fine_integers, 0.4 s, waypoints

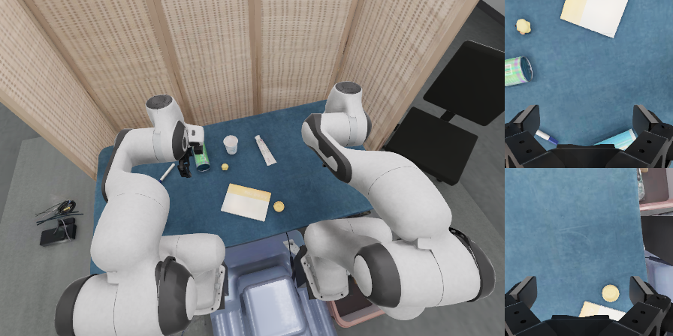R 326 -261 307, -2 0 -100, -100 2 2, 85. L 331 246 314, 0 -1 -100, -100 1 0, 85. Camera -186 43 1126, 51 -3 -86, -9 -100 -2
32600,-26131,30731,21851,-22348,-181,8494,33070,24565,31418,22051,-22324,161,8493

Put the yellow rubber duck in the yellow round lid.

33975,-22244,28731,21851,-22348,-181,8494,33070,24565,31418,22051,-22324,161,8493
